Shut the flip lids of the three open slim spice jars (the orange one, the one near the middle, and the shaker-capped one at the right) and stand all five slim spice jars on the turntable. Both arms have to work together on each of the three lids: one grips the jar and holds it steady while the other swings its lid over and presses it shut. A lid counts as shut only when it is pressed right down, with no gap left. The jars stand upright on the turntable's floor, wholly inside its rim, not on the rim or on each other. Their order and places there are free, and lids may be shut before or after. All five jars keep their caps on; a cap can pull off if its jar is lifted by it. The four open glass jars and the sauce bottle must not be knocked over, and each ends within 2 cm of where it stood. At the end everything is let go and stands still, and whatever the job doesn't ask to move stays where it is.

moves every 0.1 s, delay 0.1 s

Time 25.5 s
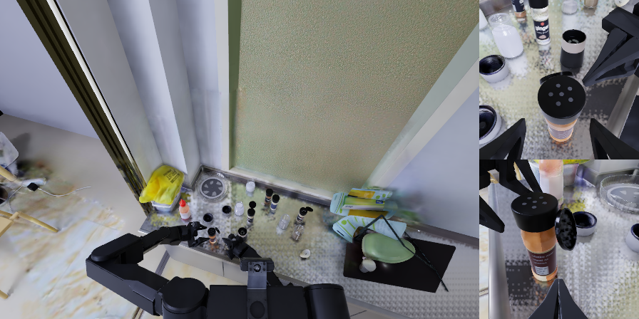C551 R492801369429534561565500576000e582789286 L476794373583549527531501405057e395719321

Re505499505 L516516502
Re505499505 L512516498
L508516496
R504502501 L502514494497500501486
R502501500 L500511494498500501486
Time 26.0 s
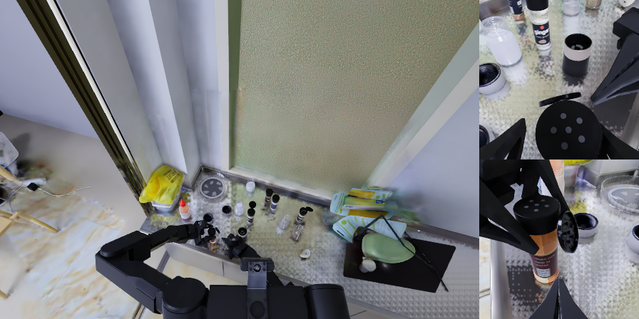C551 R491801369428534561565501576000e583789287 L482797376583548527530501405054e398722325

R496502506 L499509494498500501473
R489503512 L499508493498500501482
R482504518500501500500 L499508494498500501485
R476503518499502501500 L499508494498500500485
R480495512 L499508494498500500485
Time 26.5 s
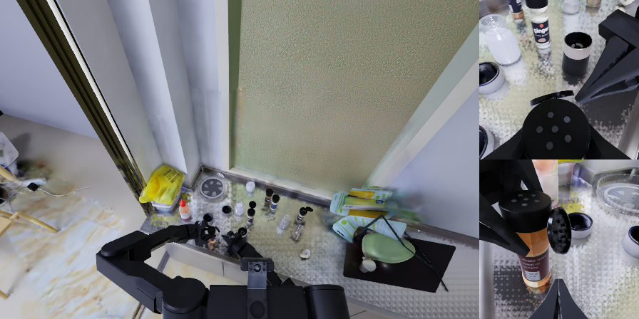C551 R489803375430535562566500575000e581788291 L482797376583549527530501405040e398722325

R489488509e495497516 L499508495
R501484508e506497514 L499508495
R506482507 L499508495
R509478507501500500500 L499508495
R506474506 L499507495
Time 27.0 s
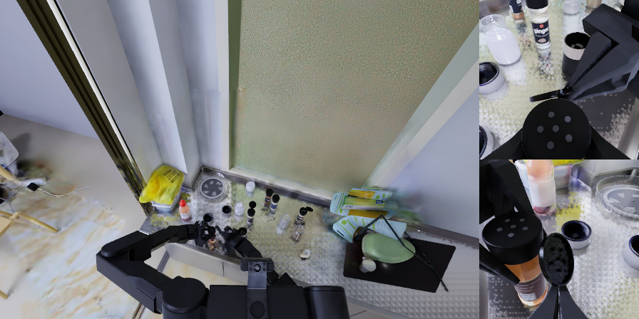C551 R489800377431538561566500575000e579788296 L482797376583548527530501405039e398723325

R502469505501500501500 L499507495
R499466504500500501500 L499507495
R494465501500499500500 L499508495
R491467499500499499500e496496515 L499508495
R485471496498500499500e491497515 L499507495
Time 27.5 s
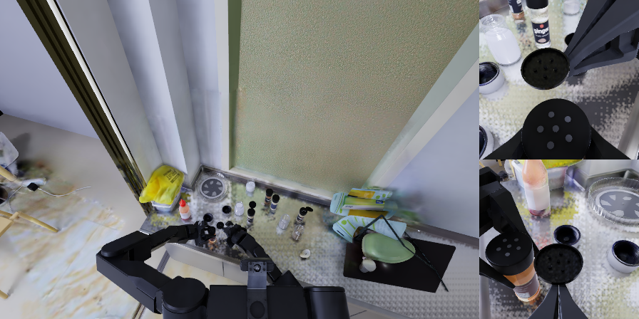C551 R492791379434544561568500574000e580787299 L482797376583548527531501405039e398723325

R481473493498498498500 L499507495
R477478490497499499500 L499507495
R475481490498499500500 L499507495
R474487489498499499500 L499507495
R478492491498499499500e487497511 L499508495
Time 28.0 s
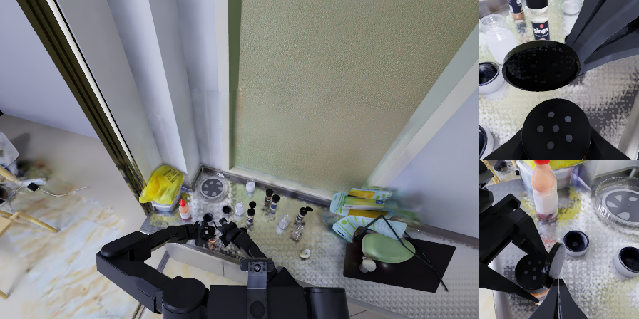C551 R485785376437552557567500574000e575786304 L482797376583548527531501405039e398723325

R482493493e494496513 L499508495
R487499495500498500500 L499507495
R491504495 L499507495
R492508496 L499507495
R493507496e500498506 L499507495
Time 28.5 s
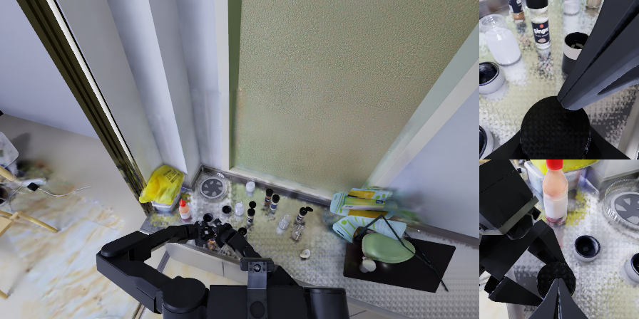C551 R480784374436552557566500575000e573785307 L482797376583548527530501405039e398723325

R494508496e502497508 L499507495
R495508496 L499507495
R500511500 L499507495
R500510500 L499508495
R499507499 L499507495
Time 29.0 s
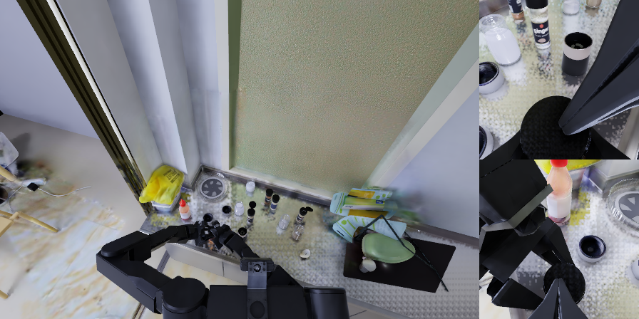C551 R478786373436551557566500575000e573785308 L482797376583548527530501405039e398723325

R499507498e502498505 L499507495
R499507498e502498505 L499507495
R500507498 L499507495
R500506499 L499507495
R500506499 L499507495
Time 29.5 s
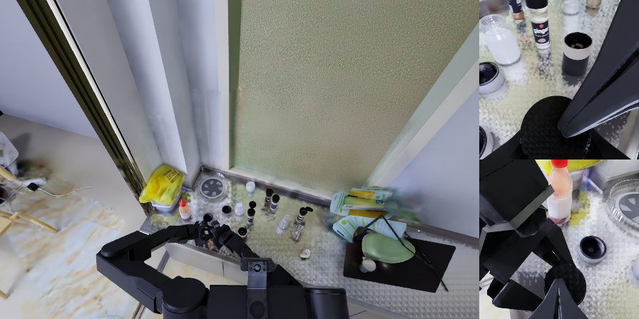C551 R478786373435551557566500575000e575784308 L482797376583548527530501405039e398723325

R500506499 L499507495
R500506499 L499507495
R504496496 L499507495
R508486493 L499507495
R518482485 L499507495
R525481479 L499507495
R527483473501500502500 L499507495
R531486481498497500506e532498494 L499507495
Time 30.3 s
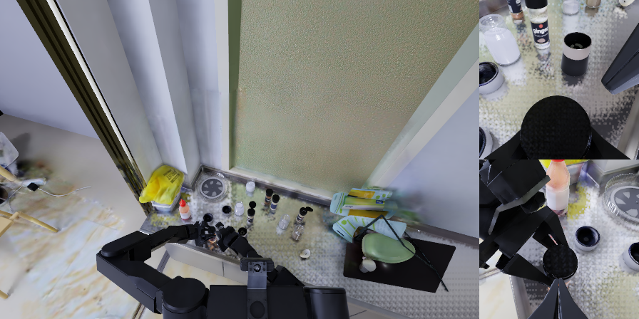C551 R487783367438555555566499575000e582784307 L482797376583548527530501405039e398723325

R534484492498495499506 L499507495
R537485502500495497505 L499507495
R536483511500494497507 L499500496
R534484514499492496507 L499493497
R535486519499493495505 L499487498499499501490
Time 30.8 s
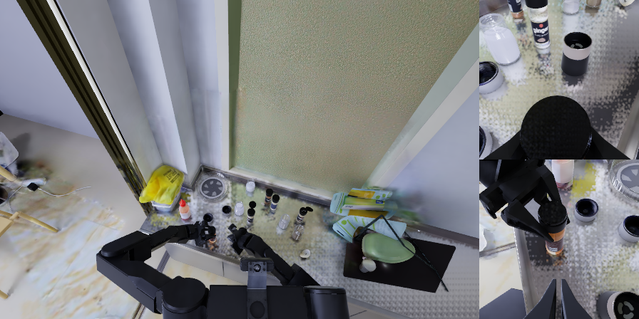C551 R503782364435564541555502584007e598780309 L482797376583549527531500405039e398722325

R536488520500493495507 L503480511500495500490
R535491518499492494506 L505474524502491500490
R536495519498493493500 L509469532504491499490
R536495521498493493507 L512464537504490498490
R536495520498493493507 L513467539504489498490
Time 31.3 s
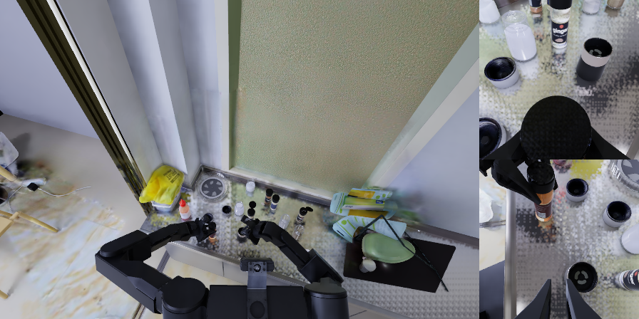C551 R519780370437573525539502592015e614768319 L482793384575554538547498412037e399722326

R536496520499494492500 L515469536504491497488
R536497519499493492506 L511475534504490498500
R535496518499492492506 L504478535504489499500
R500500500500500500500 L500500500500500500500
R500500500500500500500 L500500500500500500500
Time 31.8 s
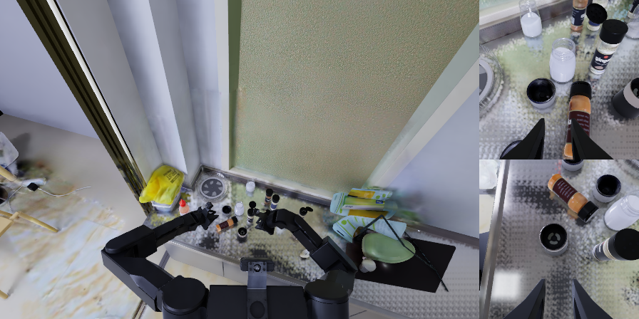C551 R536779380445581520533499594024e623757325 L486787396570552549558498419023e401723329

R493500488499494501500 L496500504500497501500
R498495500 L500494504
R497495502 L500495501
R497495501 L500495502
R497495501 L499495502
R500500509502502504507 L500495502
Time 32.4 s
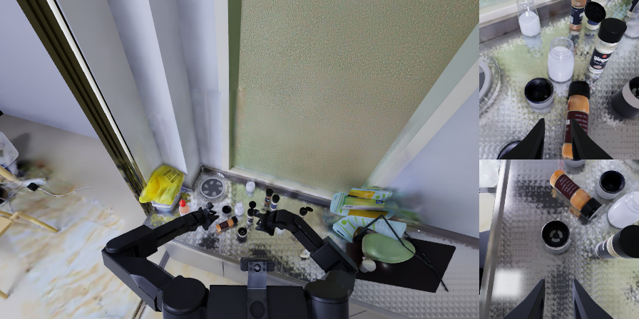C551 R534781376443581515527501596024e624757324 L485788396568553550560498420023e401723329

R504505516503503508507 L499495502
R512516525503507509517 L499496502
R518523529503509510514 L499497502
R517525519500507508508 L500498501
R515524517500507506515
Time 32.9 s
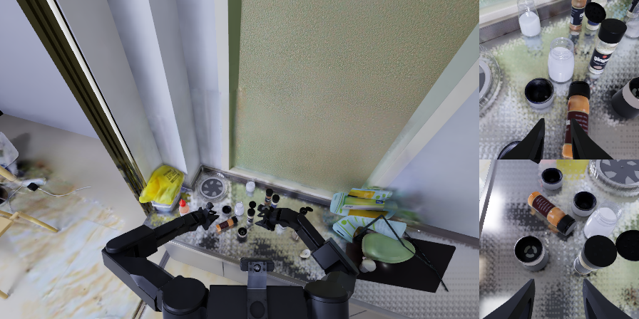C551 R536784387431568526534499594042e624758322 L485788396568553550560498420023e401723329

R510519517502506507514
R508519515501505506508
R505518512500504505500
R501513507500503504500
R495511502
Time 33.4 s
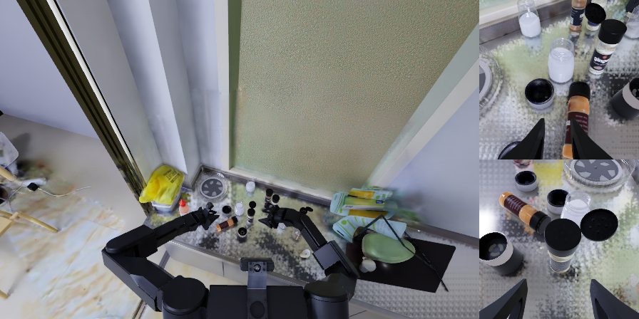C551 R542790396427559535542498591055e624760320 L485788396568553550560498420023e401723329

R489510499
R487510499
R488509500
R490508500
R489507500
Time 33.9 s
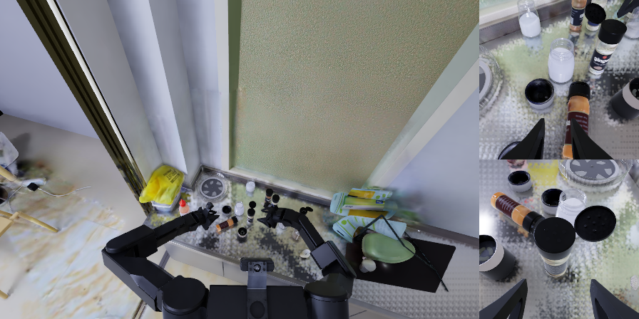C551 R540793397427559535543499590055e622761321 L485788396568553550560498420023e401723329

R489507499
R490504499
R492502498
R494500499
R493500499
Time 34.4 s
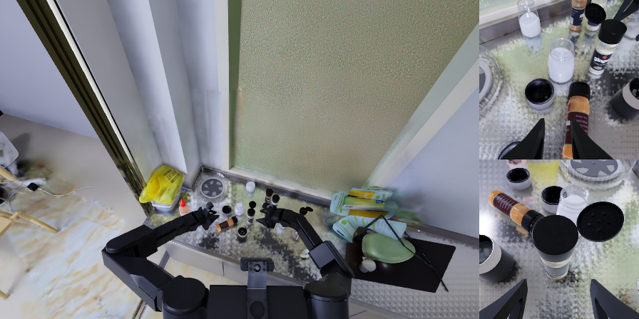C551 R539795397427559535543500590055e621762321 L485788396568553550560498420023e401723329

R493500499
R493500499
R495500499
R498500499
R499500500
hold
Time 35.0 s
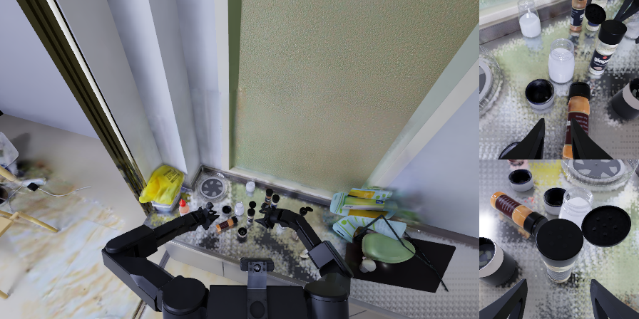C551 R537795397427559534542500591055e619763322 L485788396568553550560499420023e401723329

R495506502500501501500
R491512505
R486517505
R485517506
R485513508
R486513510
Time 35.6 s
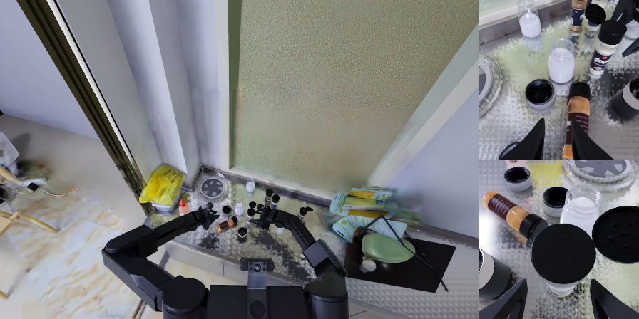C551 R531801400426558535542500591055e614764324 L485788396568553550560499420023e401723329

R489511507
R492510505
R497505503499501499487 L502501500498500503500
R500502503499501499487 L503502499497500506500
R500499502500500501473 L507500499496501509500
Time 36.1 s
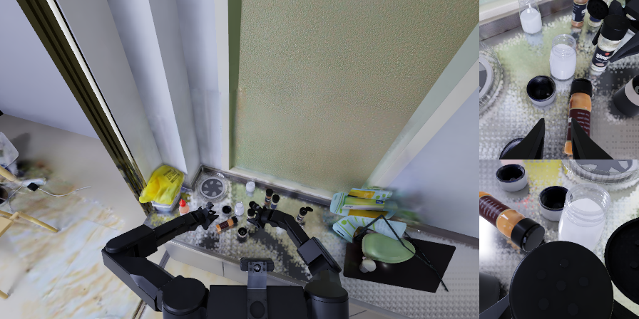C551 R527804402427559535543500590042e610765327 L484788397565557550561500421023e402722330

R500499501500500501482 L514501496493502511500
R500501500500501500487 L517501495493502512507
R499500500500501500487 L523502494493503512507
R499491498500501500487 L522502492492504513507
R500482496 L520502494492503513500
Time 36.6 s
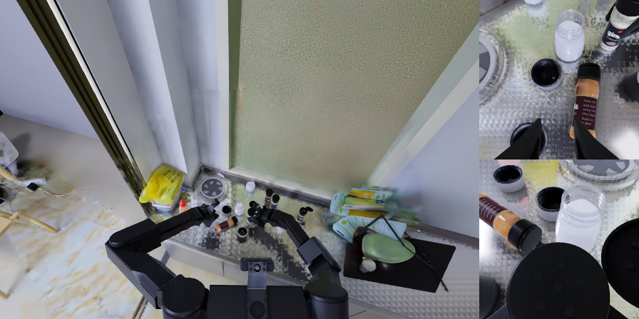C551 R527804402428560535544500590037e610766325 L485790396547578542561506421030e405719336

R503481486500508502490 L519502495493502512506
R508484479502515502490 L519503495493503512500
R509495464501515502490 L518504493492503513506
R511498464501515501490 L517504496492502514500
R511492468501516502490 L517504496493502513505
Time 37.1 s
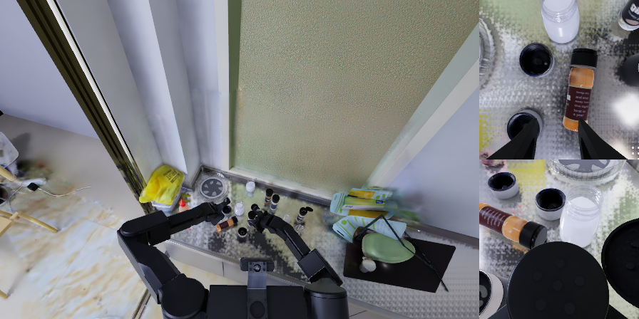C551 R529801393438560551564501577037e611773312 L489791395525592530558510419038e414717345

R511490469502517501490 L517504497493503513500
R508492468502516501490 L513506497492502514506
R504493466501516503490 L512505500493501515505e529501520
R502491467501516503490e480518452 L513505499493501514506e531501519
R502491467501516503490 L513506499493501513500
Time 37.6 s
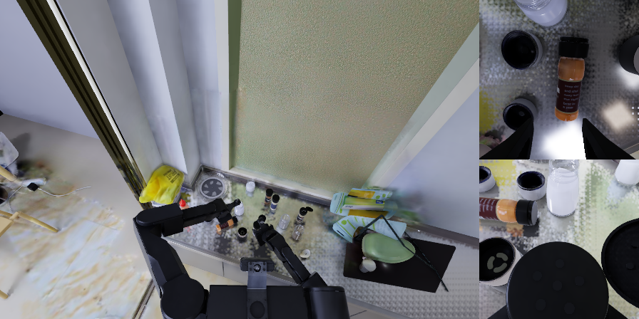C551 R535800380459560568584497554037e607781291 L494792393501599517553514417045e427715355

R504493469501517504490 L511505500493501514505
R506496470500516503490 L511505501494500513500
R504507479500510502490 L511507500494501513505
R501517488500504502490 L510508499493501513500e541484518
R503519495 L509511500494500512505e543482518
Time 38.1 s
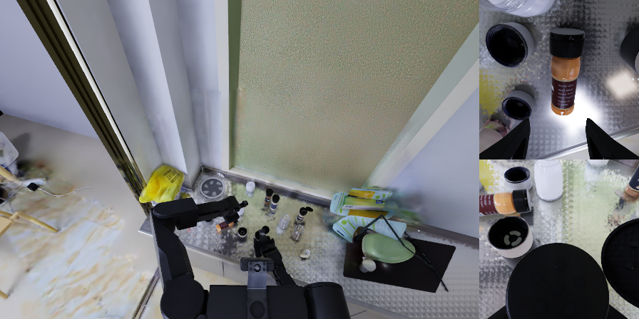C551 R536800370471557577594500535037e599786275 L497795391479598502551513415051e441714362

R504519496 L506510506497502513500
R503511496498501500504 L503517504497500507500
R502505497 L501524502499500503500e522503505
R502503497499501500514 L499519498e516499504
R502502497499501500505 L499510496499502504500
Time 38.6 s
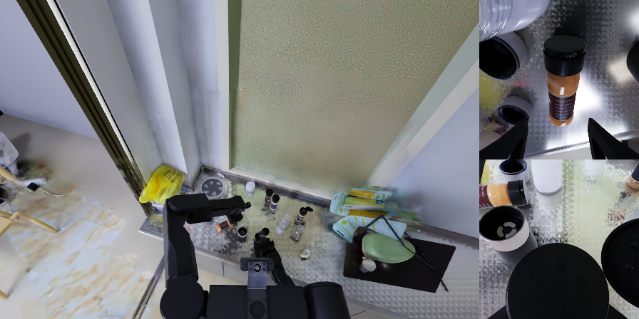C551 R537804370472558577594499534040e599786274 L496802392468595500548516414054e453710366

R502502497499501501517 L505499502
R502502497500501501512 L506498502
R503499493499501500509 L506501499
R504495490 L506501498
R507484482 L505501498e508495502
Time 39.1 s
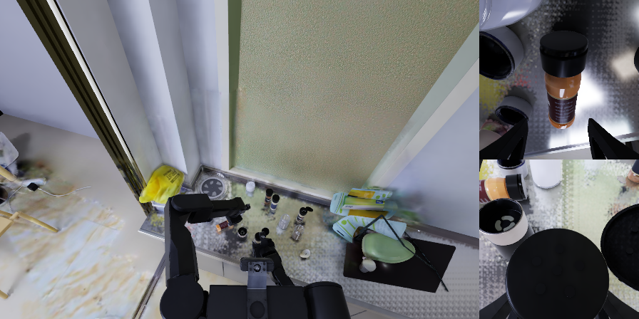C551 R537805367473560575594501533056e599786271 L498801393468595501547517413054e455709366

R511476475 L502501499e506494502
R509482482 L498499502
R512482483
R514479478
R513478476
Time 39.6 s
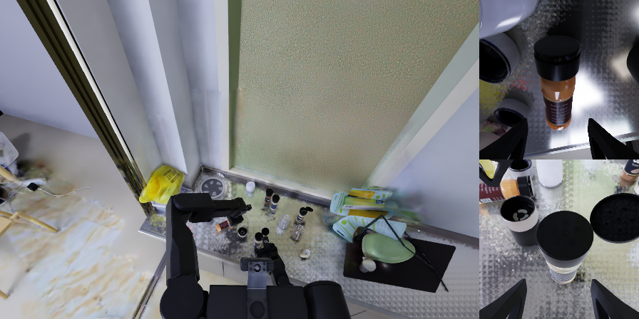C551 R539798359473560575594502533056e603784265 L499802393468595501547517413054e456709367

R516485489504492500491
R518489502507485501491
R529496509507483498485
R526497514507483499491
R523497519507484500486
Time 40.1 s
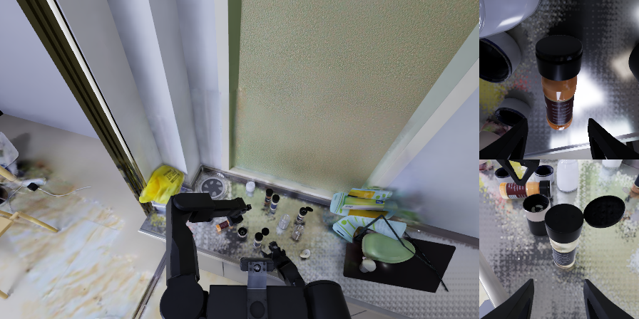C551 R545791354451551571583503555038e622774265 L498802393468595501547517413054e456708367

R525504518505485500491
R526506519505485499486
R526506519504485499491
R526505520504485500485
R526505521504485501491
